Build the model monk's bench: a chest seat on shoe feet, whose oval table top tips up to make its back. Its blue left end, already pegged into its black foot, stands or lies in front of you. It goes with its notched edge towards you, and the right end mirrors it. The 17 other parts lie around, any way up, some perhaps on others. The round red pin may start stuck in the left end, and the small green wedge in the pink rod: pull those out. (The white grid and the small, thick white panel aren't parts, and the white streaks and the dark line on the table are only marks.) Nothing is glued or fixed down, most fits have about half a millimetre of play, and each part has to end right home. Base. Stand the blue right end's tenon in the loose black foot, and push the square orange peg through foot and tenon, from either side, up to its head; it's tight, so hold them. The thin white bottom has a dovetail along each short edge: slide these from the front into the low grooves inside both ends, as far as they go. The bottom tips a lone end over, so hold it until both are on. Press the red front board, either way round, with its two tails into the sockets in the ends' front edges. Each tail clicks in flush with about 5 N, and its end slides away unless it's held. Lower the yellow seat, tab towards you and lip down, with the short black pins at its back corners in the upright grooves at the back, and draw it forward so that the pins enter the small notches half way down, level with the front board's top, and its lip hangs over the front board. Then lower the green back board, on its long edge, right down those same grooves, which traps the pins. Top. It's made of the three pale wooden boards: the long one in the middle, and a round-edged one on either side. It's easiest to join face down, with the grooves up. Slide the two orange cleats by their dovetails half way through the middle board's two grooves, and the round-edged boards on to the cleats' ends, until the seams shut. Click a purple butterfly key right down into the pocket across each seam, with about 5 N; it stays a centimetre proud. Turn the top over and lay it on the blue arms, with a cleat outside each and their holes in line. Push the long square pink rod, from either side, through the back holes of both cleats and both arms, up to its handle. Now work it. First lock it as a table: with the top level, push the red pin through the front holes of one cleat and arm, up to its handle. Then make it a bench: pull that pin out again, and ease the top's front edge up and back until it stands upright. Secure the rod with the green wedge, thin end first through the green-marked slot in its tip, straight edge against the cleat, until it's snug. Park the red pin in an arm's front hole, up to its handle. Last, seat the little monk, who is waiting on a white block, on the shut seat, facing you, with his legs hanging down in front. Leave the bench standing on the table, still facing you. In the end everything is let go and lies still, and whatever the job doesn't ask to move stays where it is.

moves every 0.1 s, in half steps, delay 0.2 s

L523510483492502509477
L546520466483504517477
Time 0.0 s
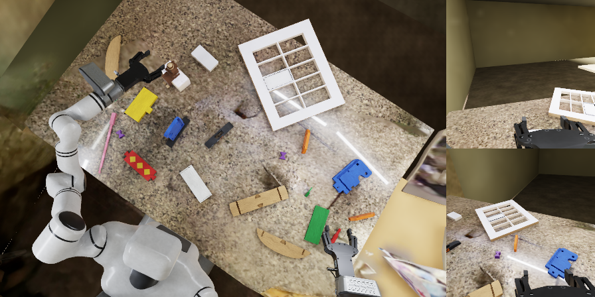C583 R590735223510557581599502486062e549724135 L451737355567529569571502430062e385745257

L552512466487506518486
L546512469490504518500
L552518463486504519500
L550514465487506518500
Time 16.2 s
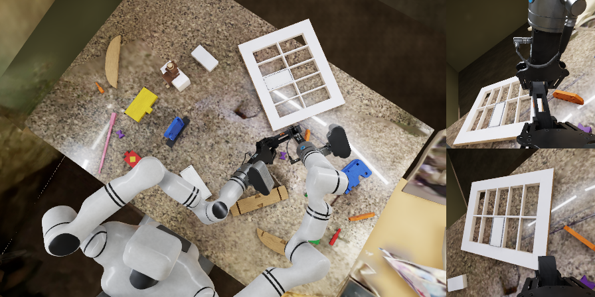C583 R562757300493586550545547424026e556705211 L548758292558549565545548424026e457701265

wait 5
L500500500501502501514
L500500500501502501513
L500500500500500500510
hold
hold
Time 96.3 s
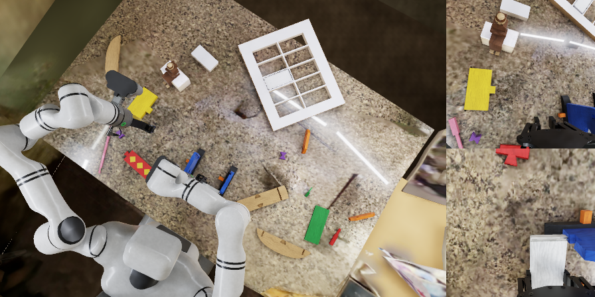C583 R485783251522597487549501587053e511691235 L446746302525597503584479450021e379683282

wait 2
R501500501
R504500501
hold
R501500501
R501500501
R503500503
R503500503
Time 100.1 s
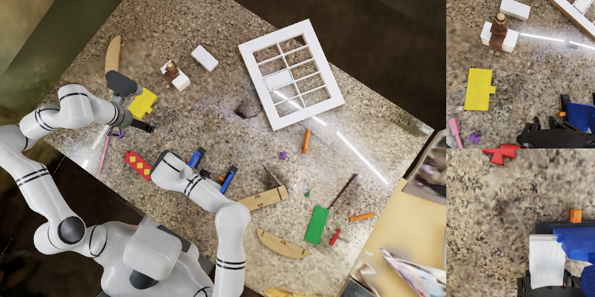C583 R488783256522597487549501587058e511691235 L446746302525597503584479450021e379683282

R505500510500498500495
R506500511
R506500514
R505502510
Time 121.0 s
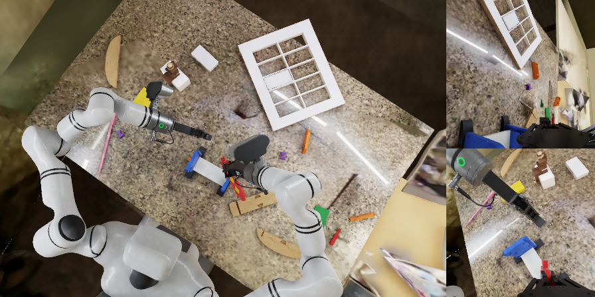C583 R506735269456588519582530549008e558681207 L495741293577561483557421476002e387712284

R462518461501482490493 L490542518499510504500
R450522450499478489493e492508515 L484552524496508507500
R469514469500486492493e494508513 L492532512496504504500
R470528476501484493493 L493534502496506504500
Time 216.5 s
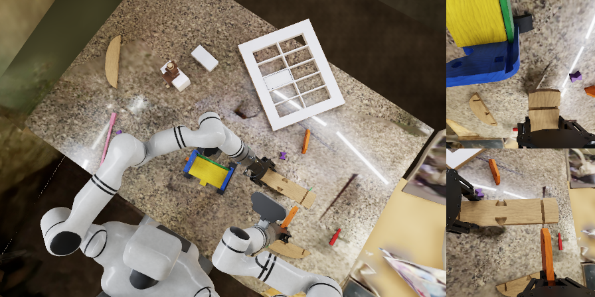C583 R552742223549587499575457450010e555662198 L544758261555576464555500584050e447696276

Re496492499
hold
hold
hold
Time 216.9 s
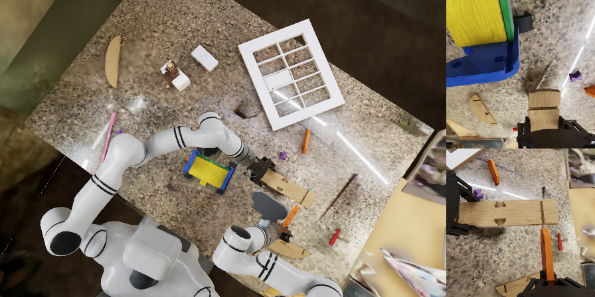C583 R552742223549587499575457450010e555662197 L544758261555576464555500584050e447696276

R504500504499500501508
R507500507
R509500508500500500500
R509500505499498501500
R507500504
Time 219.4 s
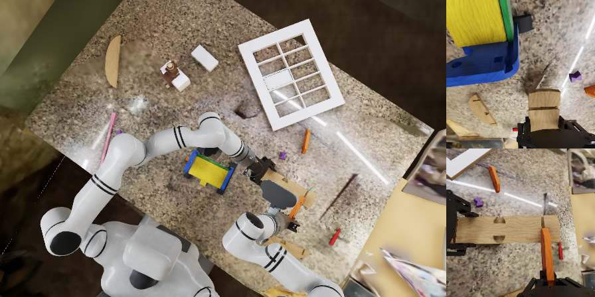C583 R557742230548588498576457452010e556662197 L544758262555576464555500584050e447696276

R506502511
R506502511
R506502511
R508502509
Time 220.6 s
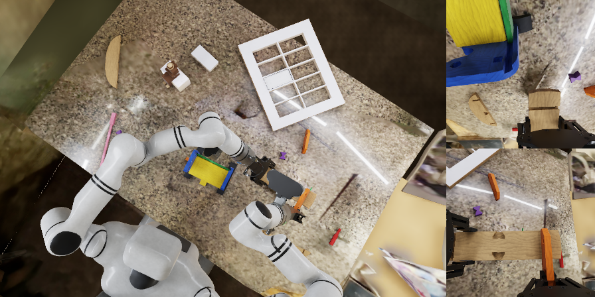C583 R561742236548588498576457452010e556664199 L544758262555575464555500584050e447696276

R506502511
R506502511
R508502512
R506502511
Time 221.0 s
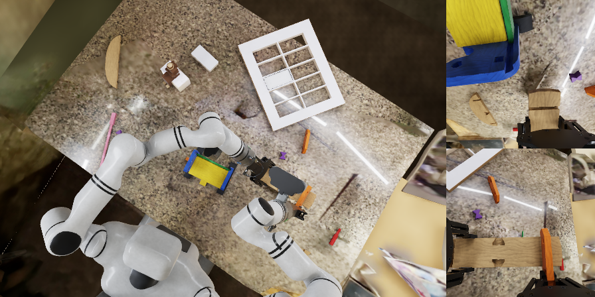C583 R563742238548588498576457452010e556665199 L544758261555575464555500584050e447696276

R503502505
hold
hold
hold
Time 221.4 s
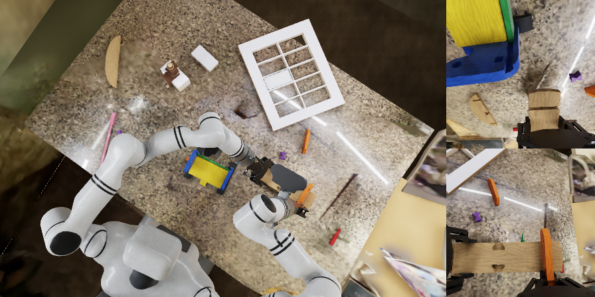C583 R564742240548588499576457452010e555665200 L544758261555576464555500584050e447696276

R500502500500500500514
R500500500500500500509
R501500499500500500505
hold
hold
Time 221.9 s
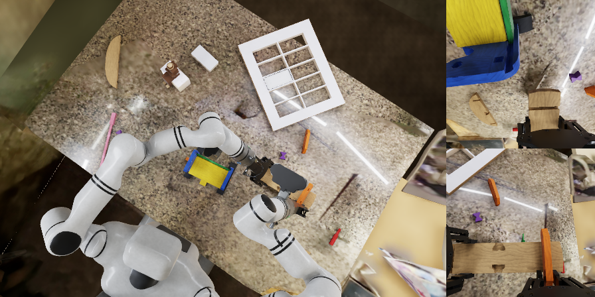C583 R564742240548588499576457452020e555665200 L544758261555576464555500584050e447696276

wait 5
R484482494 L507490522500490497490
R471464487 L515480546500480494490
R475470504507492507500 L516476563503474494490
R486484519513486512500 L512478562501472496490
R506512535515488513500 L510478552500478494490
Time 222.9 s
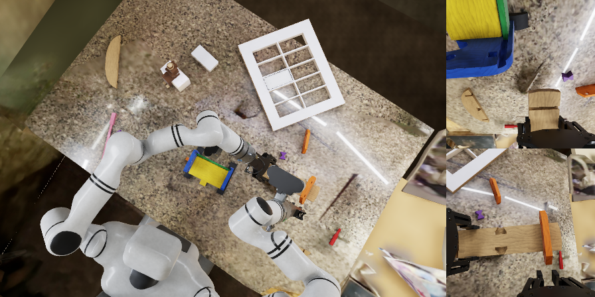C583 R560739239547588500578459453020e555663199 L546755267560574469547499588050e445695277

R518534549514488515500 L510480549501480496490
R519536544511490512500 L508484542500482497490
R522538544512492511500 L508484536501484496490
R524544548512490511500 L508484539500482497490
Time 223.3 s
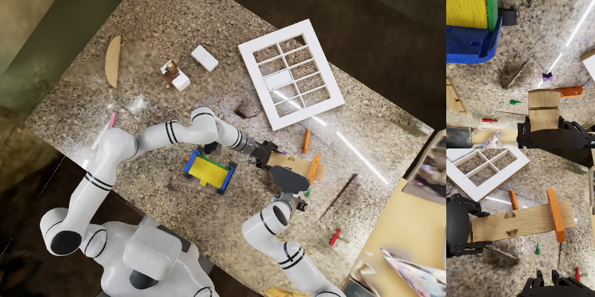C583 R561742247538592513586471458020e559665193 L548752276566572479532499595050e442694280

R525544544510492509500 L507484541500484497490
R525546544510492509500 L508482542501482496490
R525550547510492509500 L508480542501482496490
R524548543509494508500 L506482538501484496490
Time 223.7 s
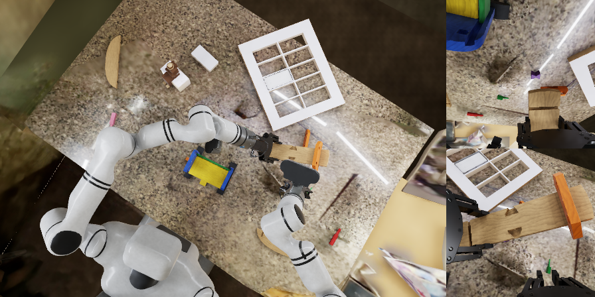C583 R566750257530592524591480463020e563670190 L550749283569571487520499598050e440692280

R522550541509494508500 L507484541501482496490
R524552543510492509500e515554498 L508482539501482496490
R523552540509492508500e514554499 L506480538503484497490
R522554538509494508500 L508480536503484497490
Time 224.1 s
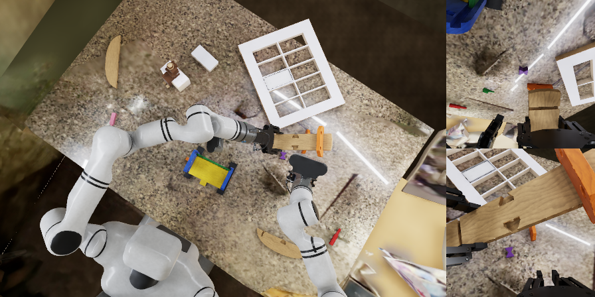C583 R571759267523592533594487469020e565678189 L551746291572569496507499600050e439691281

R519554541510494509500 L509480538501484496490e500500500
R521550537509494508500 L508482536503484494490e500502500
R511534523506498505500 L503492521500490497490
R507526519506498505500 L501494517501494499490
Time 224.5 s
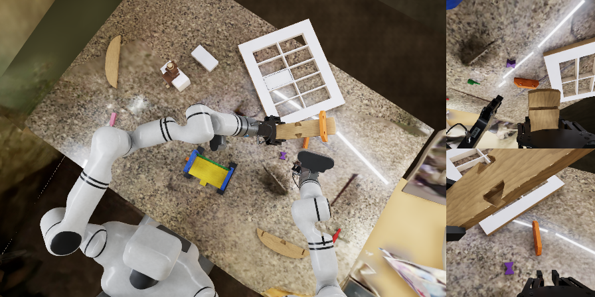C583 R576768275517590540596494474020e567687189 L553742298574567505495498600050e439689281

R508526521507496504500 L503490521501490499490
R508528518506498503500 L504488520501492499490
R505522515503498503500 L504488514501494499490
R505518512503498503500 L502492513501494499490
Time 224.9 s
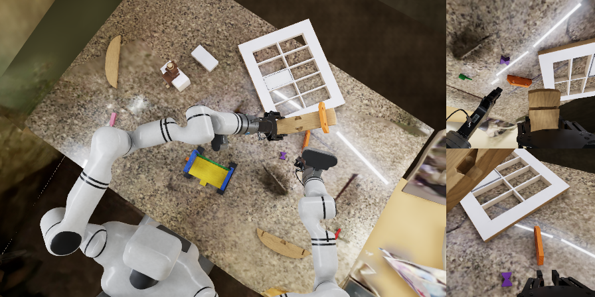C583 R578774280513588545597497476020e568693189 L553741302574567509489498599050e439689281

R502514510 L502494510
R500514508503500503500 L501492511501496499490
R502512510 L501492511
R503514508503500503500 L502492510501498499490
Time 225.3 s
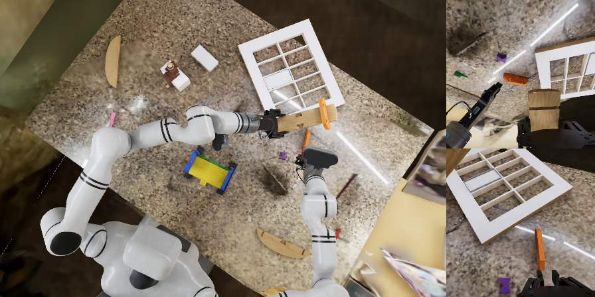C583 R579777282512587547597499478020e567696190 L553740304574566512485498599050e440688281

R500512508 L502494510501496499490
R500508503 L503494505
R499504501 L503496503
L500496503
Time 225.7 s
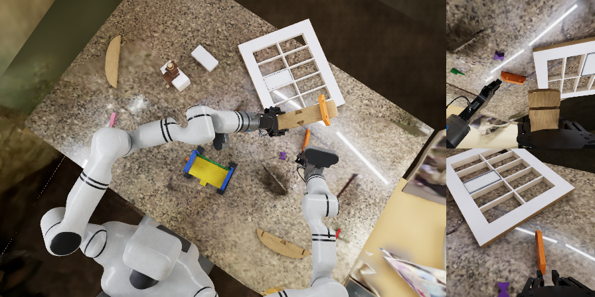C583 R580779284511587549598500478020e567698190 L554740305574566514483498599050e440688281

hold
L500498503
L500498506
L500498506
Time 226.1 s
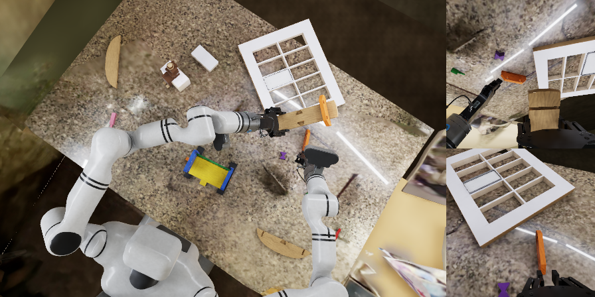C583 R580779284511587549598500478020e567698190 L554739305574566514483498599050e440688281

hold
hold
hold
R500504503
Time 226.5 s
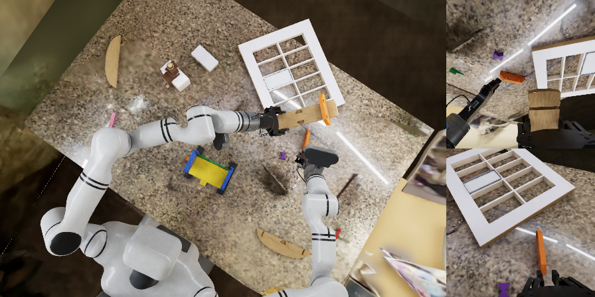C583 R580779284511587549598500478020e567698190 L554739306574566514483498599050e440688281

R500510506
R500510506
R500510508
R500510508
R500510508
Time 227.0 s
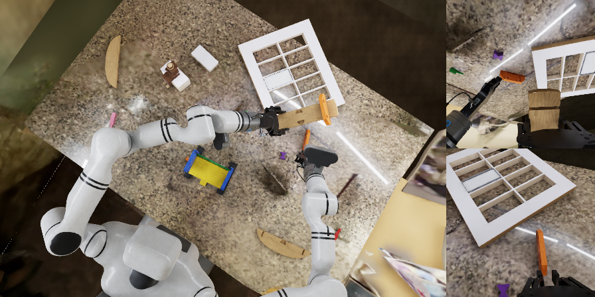C583 R580781284511587549597500478020e567700191 L554739306574566514483498599050e440687280

R500510508
R500510508
R499510507
R502510507
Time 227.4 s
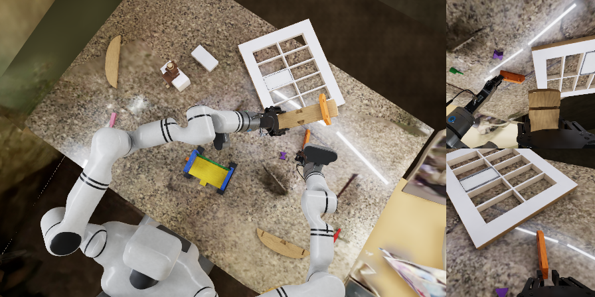C583 R580783286511587549597500478020e566701193 L554739306574566514483498599050e440687280

R500510508
R499508507
R499508507
R502510507
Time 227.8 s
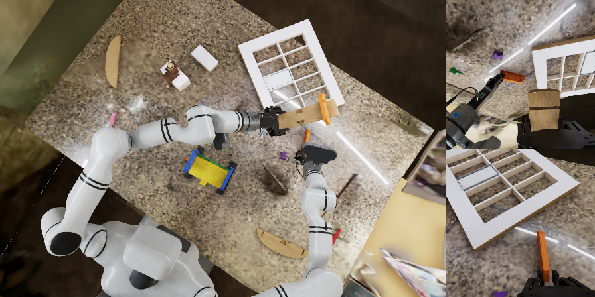C583 R581786287511587549597500478020e565703194 L554739306574566514483498599050e440687280

R502510507
R500508508
R499510510
R498508509
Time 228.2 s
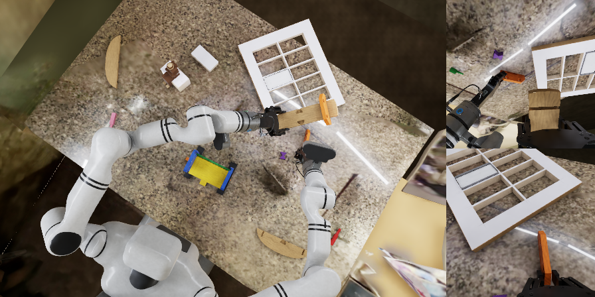C583 R581788288511587549597500478020e565704196 L554739306574566514483498599050e440687280

R497504503
hold
hold
hold
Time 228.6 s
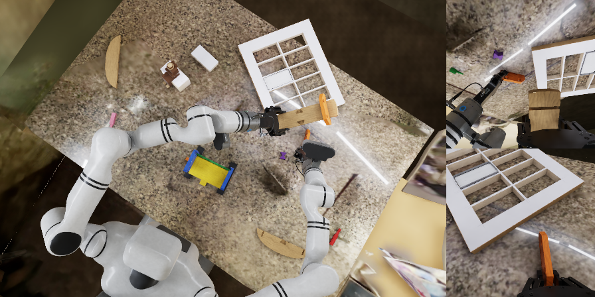C583 R581789289511587549597500478020e564705197 L554739306574566514483498599050e440687280

R499500501500498500480
R500500500500498500480
R501498501500500500491
R501498501500500500491
R500500500500500500491
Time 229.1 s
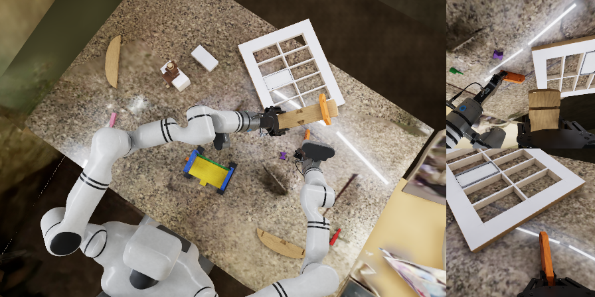C583 R581789289510587549598500479010e564705197 L554739306574566514483498599050e440687280

hold
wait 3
R500476500
R500452500
R493422496501494490491
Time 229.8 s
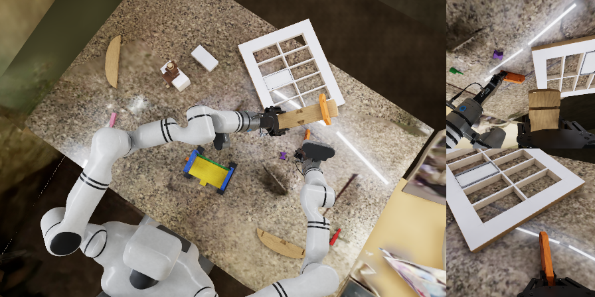C583 R581789289510587548598500479010e564704196 L554739306574566514483498599050e440687280

R484410485500488482491
R470406473497482473491
R465408464497480470491
R454412462498478469491
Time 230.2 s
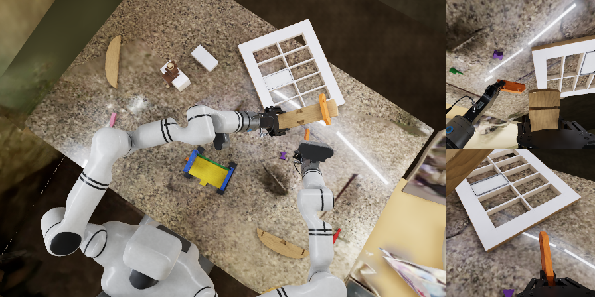C583 R577775287514586549598493484010e566695193 L554739306574566514483498599050e440687280

R452416457498480469491e500446476
R447420458498478469491e496454486
R445422459500480467491
R446432468502480467491
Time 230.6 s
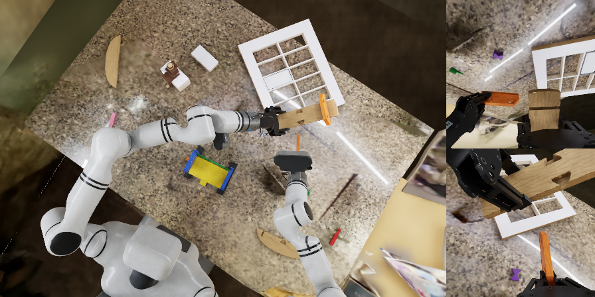C583 R566758278524583550596473498010e567683189 L554739306574566514483498599050e440687280

R445436480502478467491
R456452501503480470491
R464464519504482474491
R477484520504490487491
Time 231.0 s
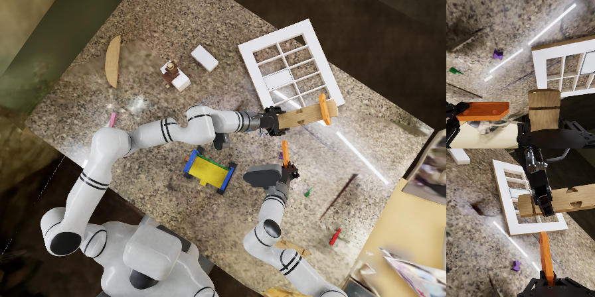C583 R555745273535576555587452511010e564675190 L554739306574566514483498599050e440687280

R488494516
R498498514
R499498516
R499498513
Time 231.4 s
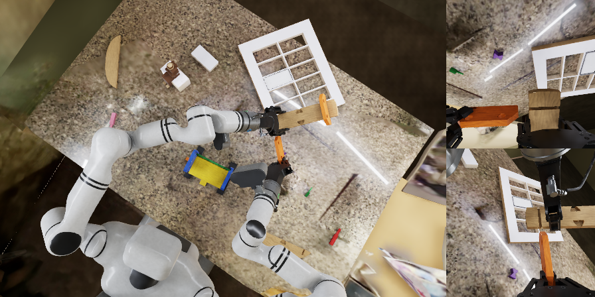C583 R551742276537572558582445515010e562674196 L554739306574566514483498599050e440687280

R499500507
hold
hold
hold
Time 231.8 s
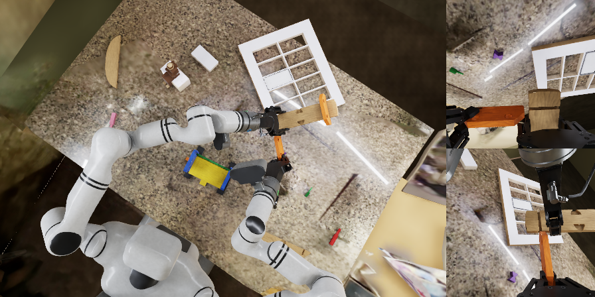C583 R551742278537572558582445515010e561675197 L554739306574566514483498599050e440687280

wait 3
R500498503500500500508
R499500504
R497502506
R496502507
R497500506
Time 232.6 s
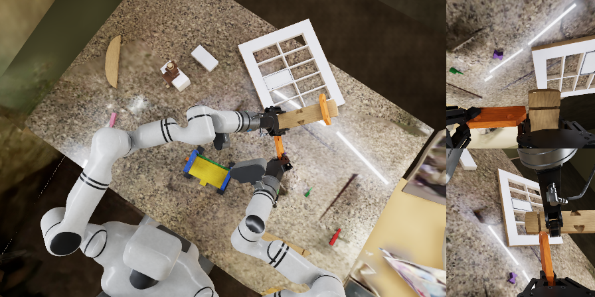C583 R551742279538572558582445515010e561675198 L554739306574566514483498599050e440687280

hold
R500500503
R499500504
R499500504
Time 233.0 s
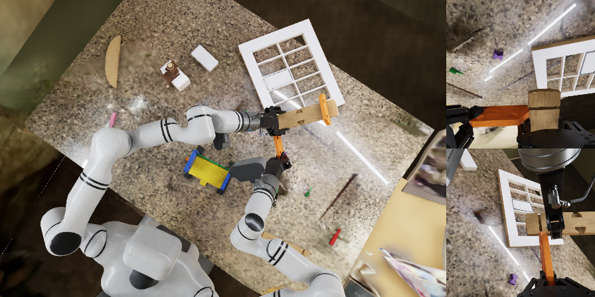C583 R551742279538572558582445515010e561675199 L554739306574566514483498599050e440687280

R499500504
hold
R499500504
R499500504
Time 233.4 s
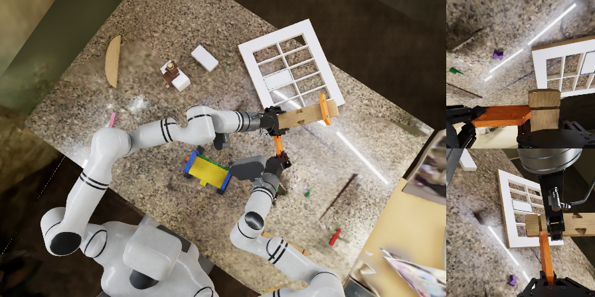C583 R551742280538572558582445515010e561675199 L554739306574566514483498599050e440687280

R499500504
R498498509
R496498513
R496500513
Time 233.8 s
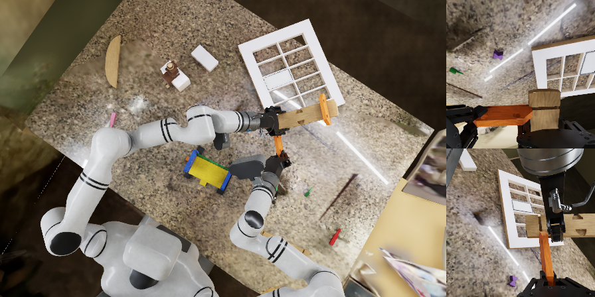C583 R551742281538572558582445515010e560675200 L554739306574565514483498599050e440687280

R496500513
R496500513
R496500510
R496500510
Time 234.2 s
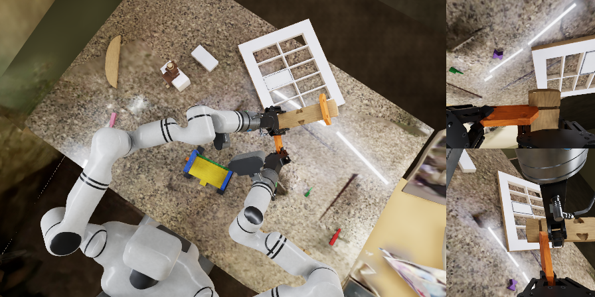C583 R550742283538572558582445515010e559676202 L554739306574565514483498598050e440687280

R496498513
R496498513
R496500513
R495500514
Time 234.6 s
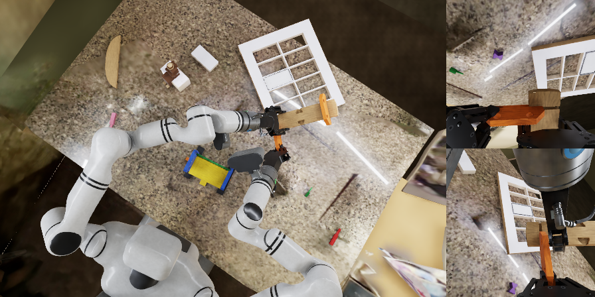C583 R550742286538572558582445515010e559676203 L554739306574565514483498598050e440687280

R496498513
R497498506
hold
hold
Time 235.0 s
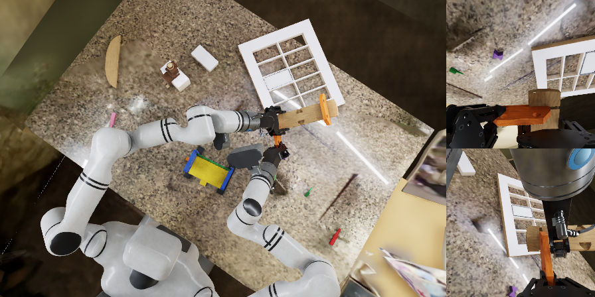C583 R549742288538572558582445515010e558677205 L554739306574565514483498598050e440687280

hold
R499500501501500501514
R499500501501500501509
R500500500500500500505
hold
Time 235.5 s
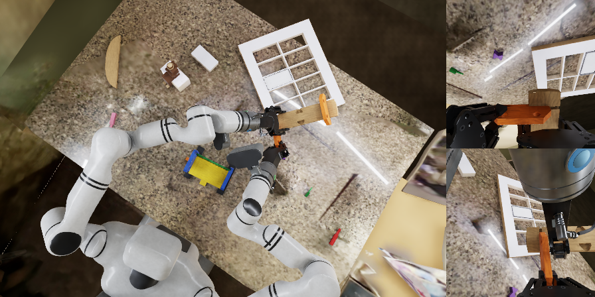C583 R549742288537572558582445515017e558677205 L554739306574566514483498599050e440687280

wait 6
R503502494504498501500
R505504486509494502500
R507504480509494502500
R509504481510494501500
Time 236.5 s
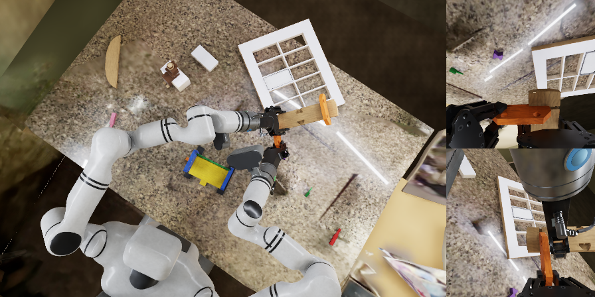C583 R549742287536571561582445515020e559677203 L554739306574566514483498599050e440687280

R508502485510494501500
R506504484507496501500
R505502488507498501500
R504504490507496501500
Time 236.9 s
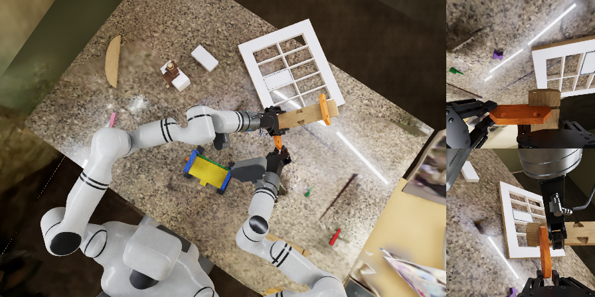C583 R550743284533567566582445515020e563678195 L554739306574566514483498599050e440687280

R504504487507494501500
R504502487506496503500
R504502493
hold
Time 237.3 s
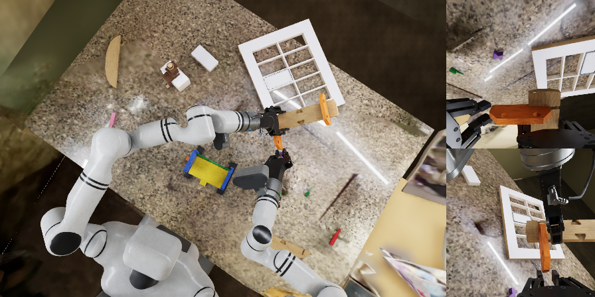C583 R551743282530564571582445515020e566680190 L554739306574566514483498599050e440687280

hold
hold
hold
R499500499500500500480
R500498500500500500480
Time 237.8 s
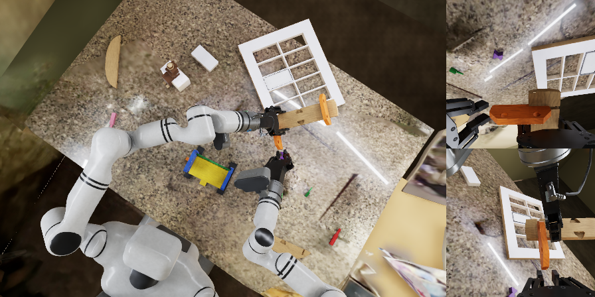C583 R551743281530563571582445515020e566680188 L554739306574566514483498599050e440687280

R500498503500500500491
R499498507
R498500509
R496502507
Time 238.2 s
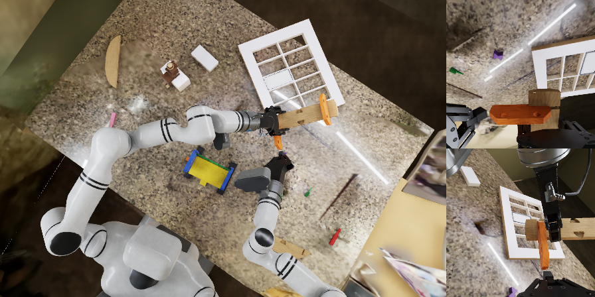C583 R551743281530563571582445514000e566680188 L554739306574566514483498599050e440687280

R496502510
R496500513
R496502513
R496502513
